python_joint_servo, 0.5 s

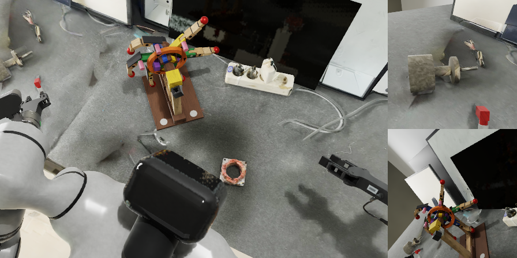R joints 15 73 -90 -64 130 88 -48, 340 -201 289, 23 90 -38, 60 -43 -67, 43. L joints 41 -118 82 94 4 -19 -47, 177 586 67, 51 61 -60, 79 -61 5, 34. Camera 2 -65 1013, 32 19 -93, 51 -86 0
right.servo_j([0.258, 1.269, -1.579, -1.110, 2.273, 1.527, -0.831])
right.gripper.move(0.043)
left.servo_j([0.715, -2.051, 1.440, 1.648, 0.064, -0.339, -0.816])
left.gripper.move(0.034)

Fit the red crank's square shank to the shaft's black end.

left.servo_j([0.664, -2.129, 1.387, 1.526, 0.164, -0.237, -0.784])
left.gripper.move(0.033)
